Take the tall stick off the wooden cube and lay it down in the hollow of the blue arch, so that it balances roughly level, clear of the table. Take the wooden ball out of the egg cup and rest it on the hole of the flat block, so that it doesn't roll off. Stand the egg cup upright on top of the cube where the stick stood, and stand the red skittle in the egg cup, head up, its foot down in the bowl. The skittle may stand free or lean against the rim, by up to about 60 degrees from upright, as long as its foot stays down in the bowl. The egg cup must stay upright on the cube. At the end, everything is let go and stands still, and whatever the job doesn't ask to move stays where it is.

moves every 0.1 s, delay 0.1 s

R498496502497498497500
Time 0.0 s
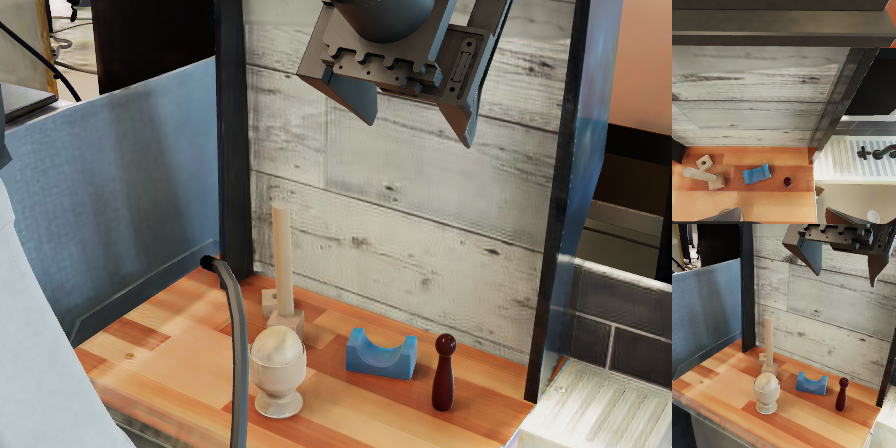C529 R518568411542567562584498446074

R497492505495495495500
R492501507485490490500
R487516508475484486500
R486528507467480483492
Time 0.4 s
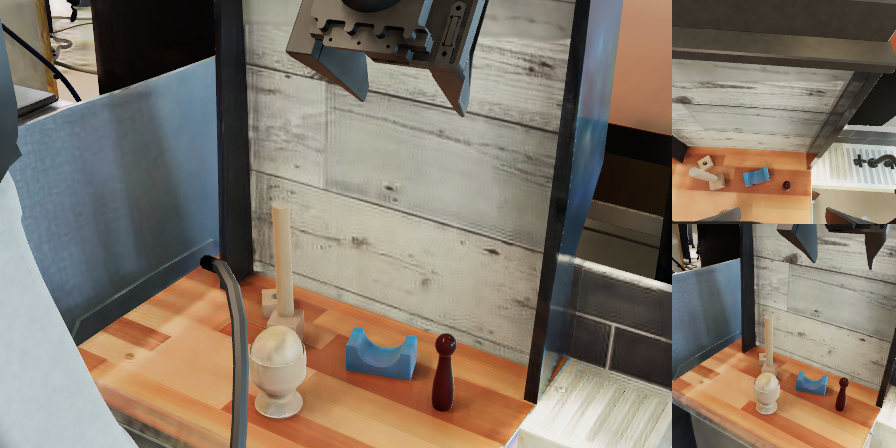C529 R514564414541568561588487454074

R490529505465479479492
R493522506466477476495
R495516506467476475500
R497514508467475474495
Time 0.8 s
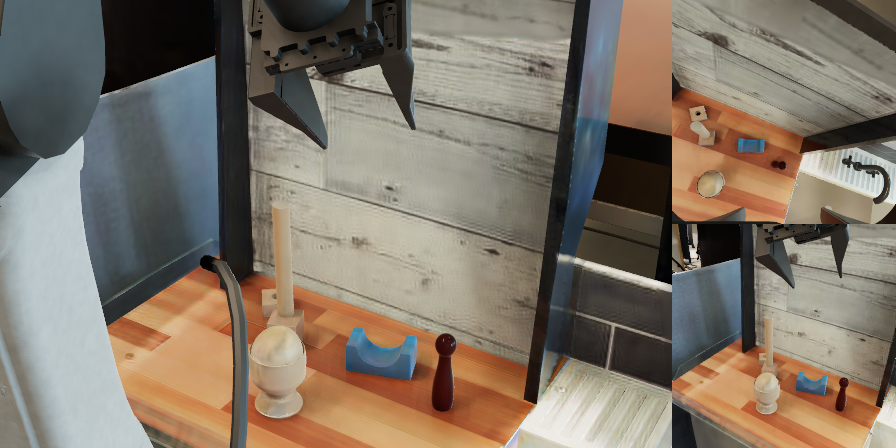C529 R507573416542578546591460487060

R498513509467474473500
R497512512467474473500
R497511513466473473500
R497510517467473473493
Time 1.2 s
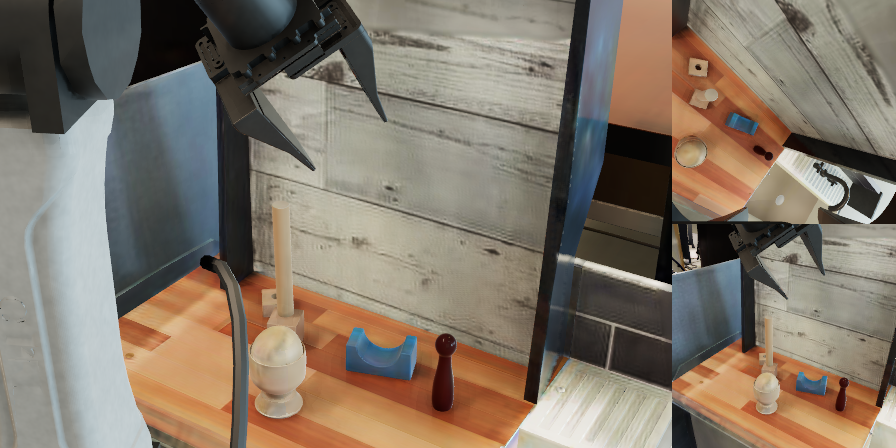C529 R502578420550580535577441526061

R497510518467472473493
R496511521466472473500
R494512522465471473500
R493514526466471473495
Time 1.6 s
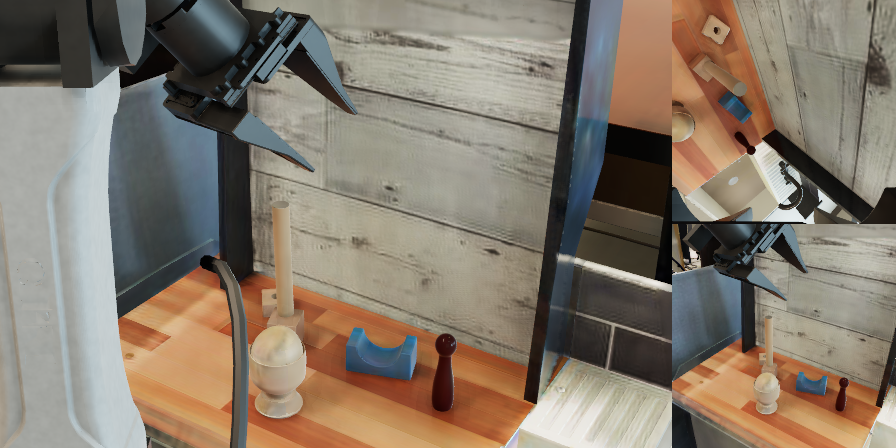C529 R499582426560575527549439562053

R492515528466471473495
R490517530465472474494
R488519532465472474500
R485523531465473474495
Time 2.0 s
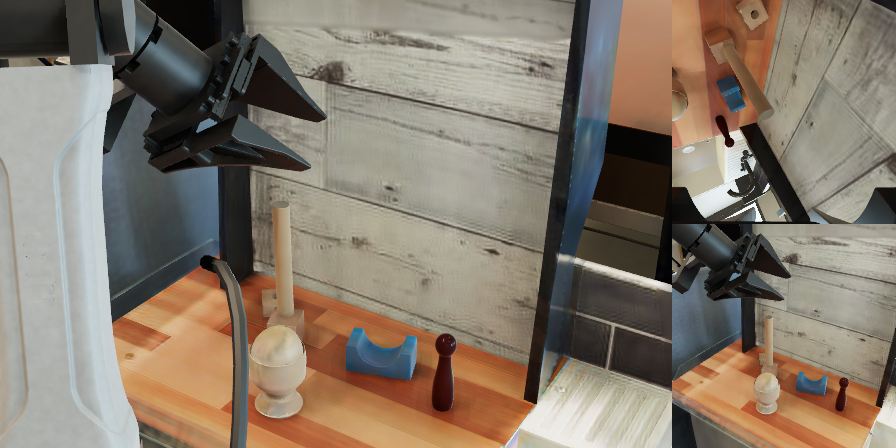C529 R496587434570568523514456589043

R483526530464473473500
R488529518470480479500
R494532505476487485500
R500524498484493491500
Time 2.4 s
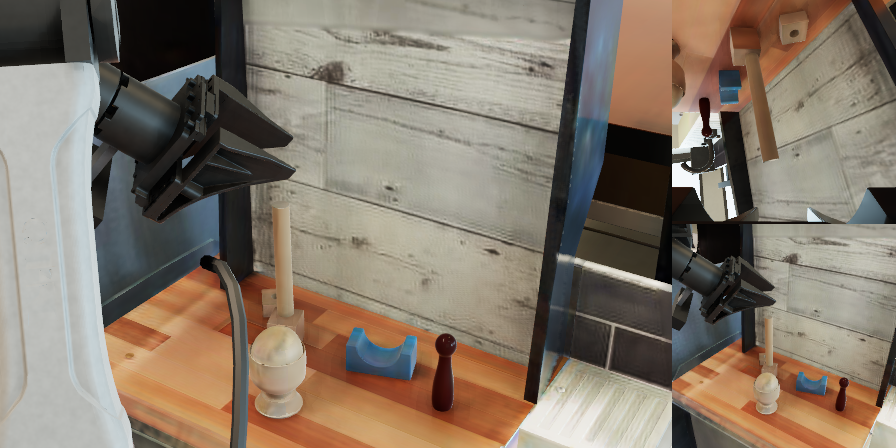C529 R492594440577560523487480597042

R501522495488496493500
R500521494490497495500
R500522494490498496500
R500522493490498496500
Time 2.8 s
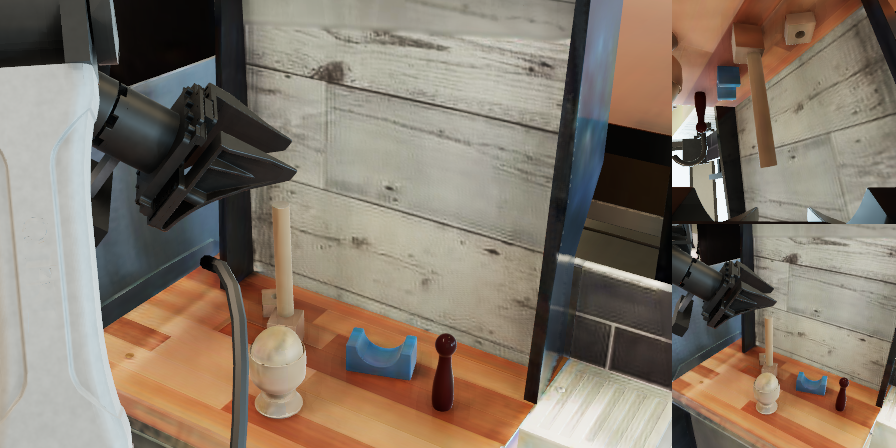C529 R493594440578558523485482597042

R500521493490498496500
R500521493490498497500
R500521494491498497500
R499517495492498498500
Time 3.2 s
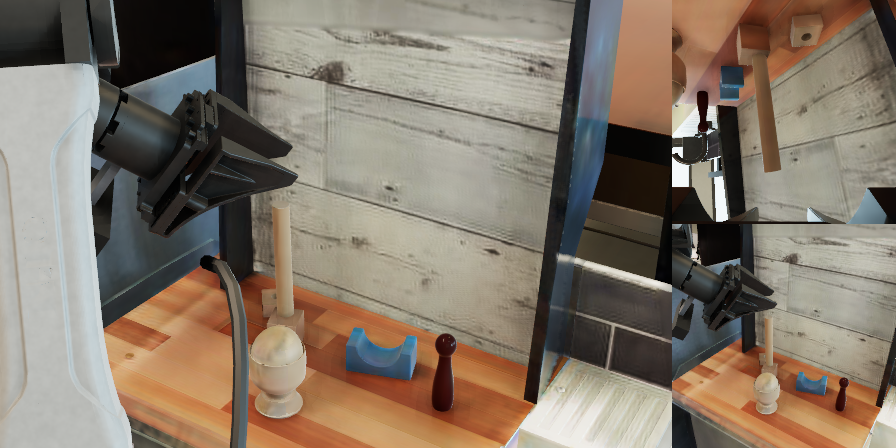C529 R493597439579558521484487598042

R499510497495499498500
R499502499
hold
hold
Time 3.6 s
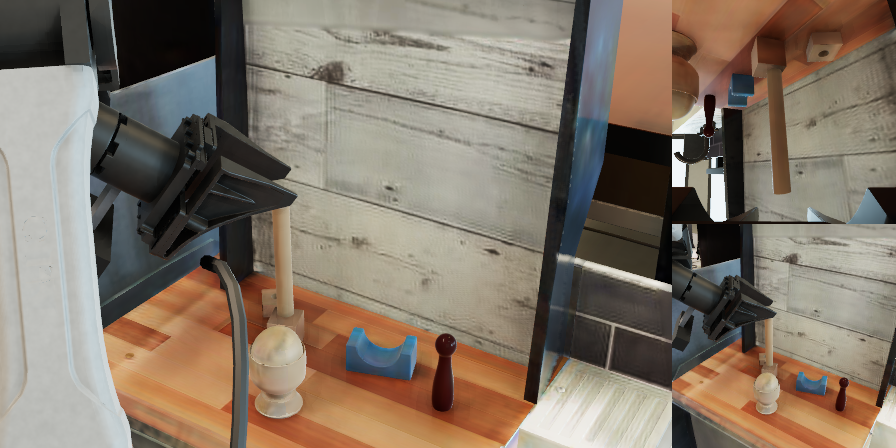C529 R493600438580557520482491598042

hold
R500504500
R500507501498500500500
R500516501495500499500
R501522502494500499500
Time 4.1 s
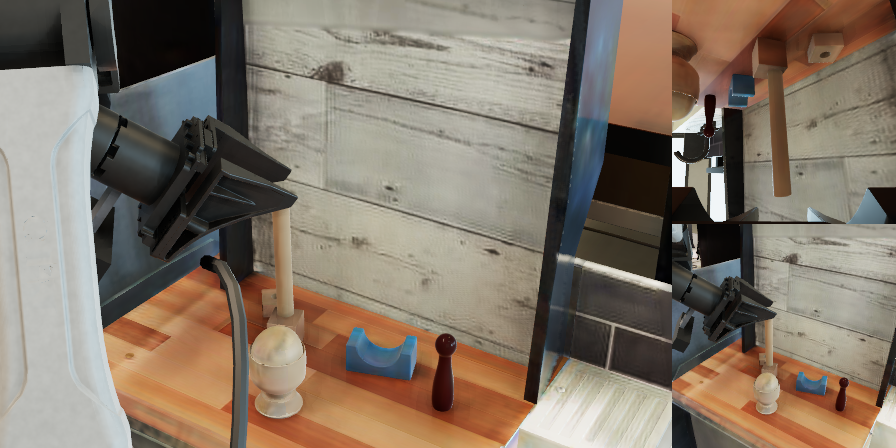C529 R493601438580557518482493598042

R501523502494500499500
R501520502496500500500
R501513503
R501508503
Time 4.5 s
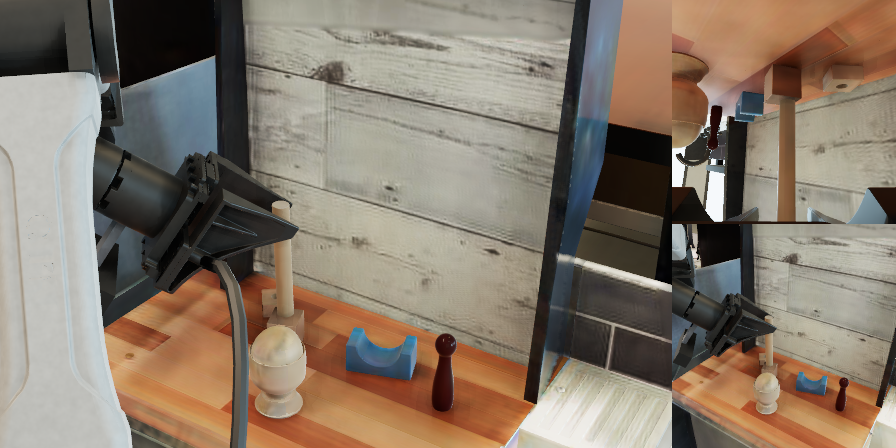C529 R493609438581557515482501598042

R501505502
R501505501
R501505501
R502505500
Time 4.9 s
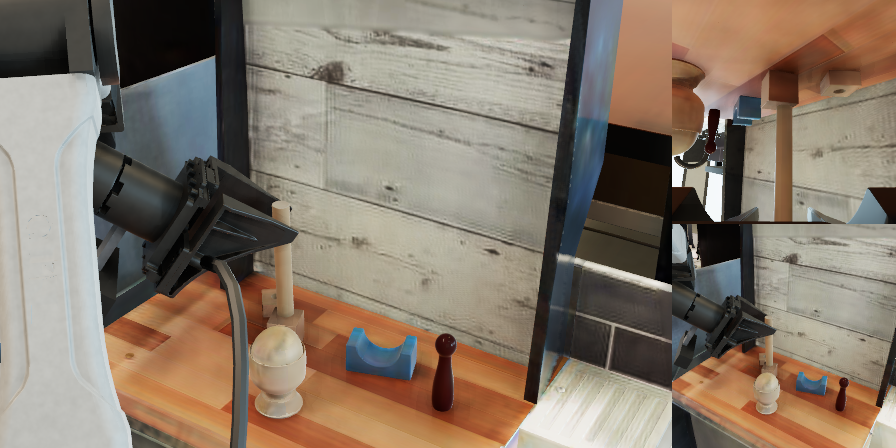C529 R493609438581557515482500598042

R502505500
R502504500
R501503500
R501503500
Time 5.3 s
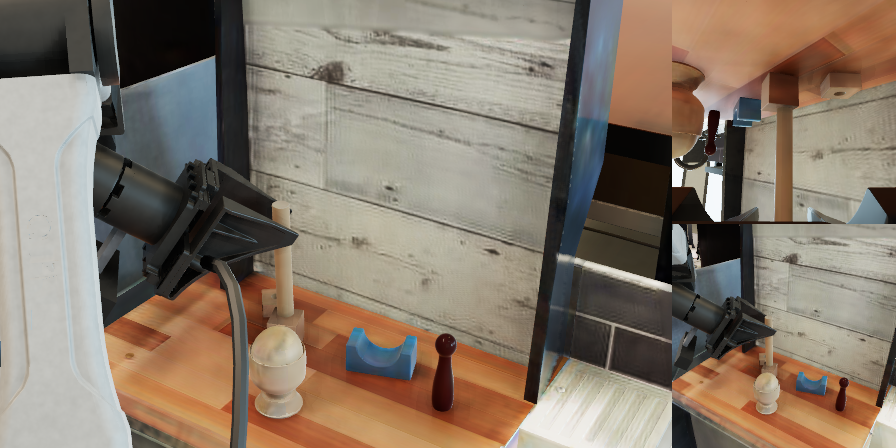C529 R493610438581557515482500598042

R501503500
R501503500
R501502500
hold
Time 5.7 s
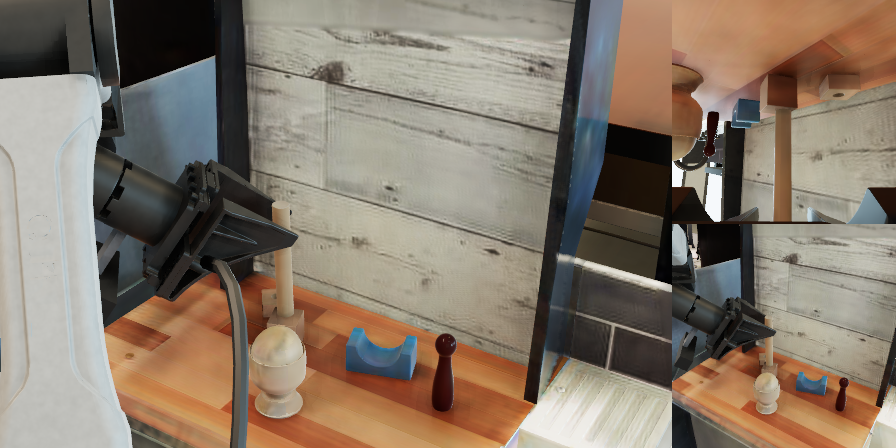C529 R493610438581557515482500598042

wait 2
R500501500500500500493
R500501500500500500493
R500500500499500500487
R500500500499500500487
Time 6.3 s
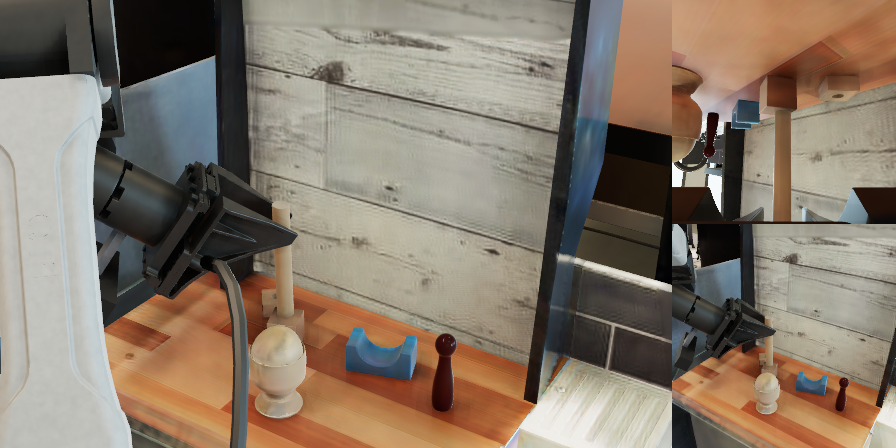C529 R493611438580557515482500598028

R500500500500500500487
R500499500500500500490
R500499500500500500489
R500499500500500500492
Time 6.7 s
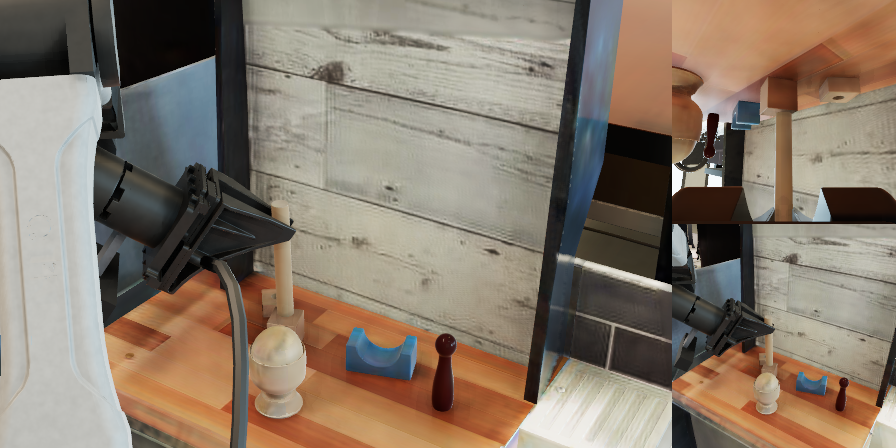C529 R493611438580557515482500598012

R500487500502500501492
R500476500505500501495
R503465497509502503490
R505454495513504505490
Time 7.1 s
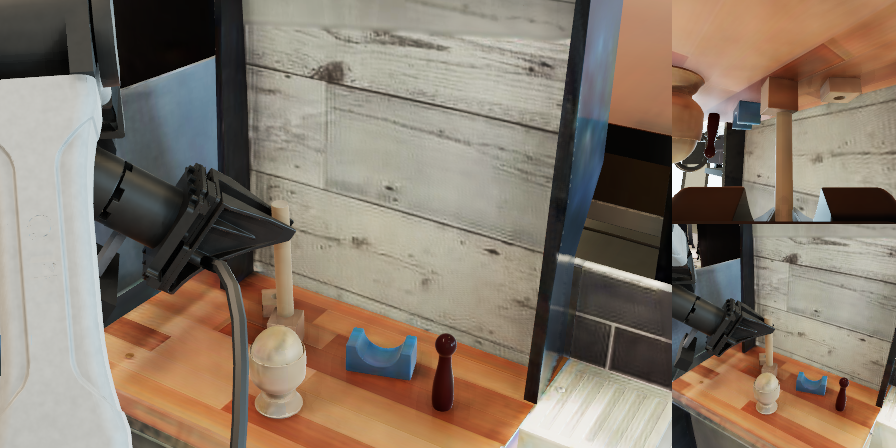C529 R493610438580558515482500598012

R515461489522512513490
R525476483529520519490
R530495477531525524490
R528507475531527526490
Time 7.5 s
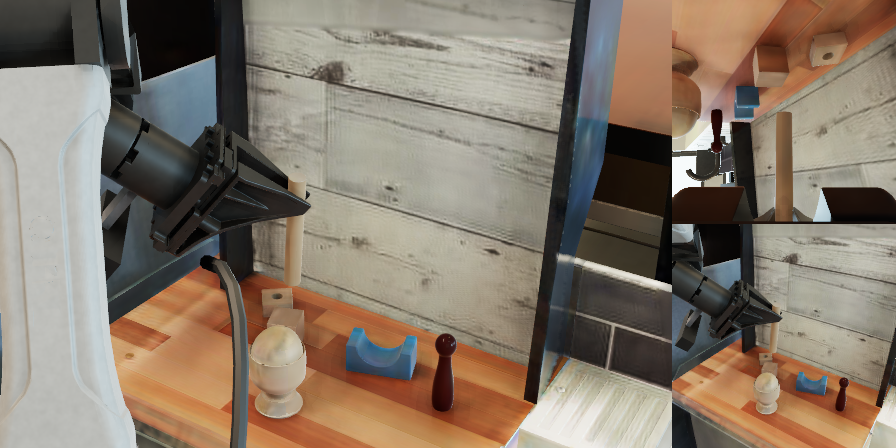C529 R499604435574565516499478598012

R520511476531528527490
R515510479532528527490
R512510482533529527490
R509510484533530527490
